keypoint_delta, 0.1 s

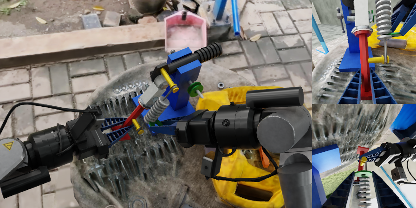R 63 719 358, -76 60 26, -61 -51 -61, 37. L -13 784 389, 86 19 47, 48 0 -88, 16. Camera 849, 6 87 50, 100 -7 0

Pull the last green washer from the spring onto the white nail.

R505502493493493492508506507 L499502500492502513507502485
